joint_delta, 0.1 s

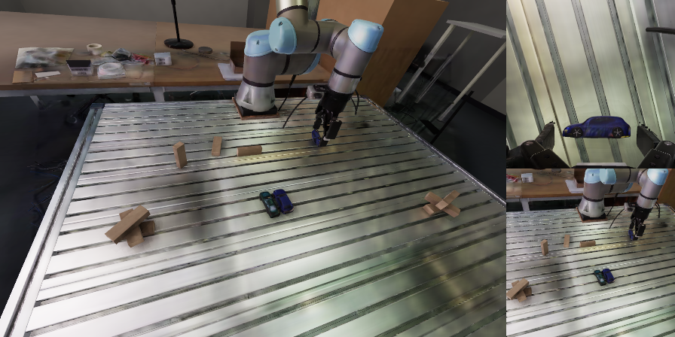R joints 95 -100 155 -146 -90 292, 237 155 24, 0 0 -100, -96 27 0, 88. Camera 688 -270 415, -64 29 -72, 29 95 12

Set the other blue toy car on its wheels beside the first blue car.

R498518506476500498500
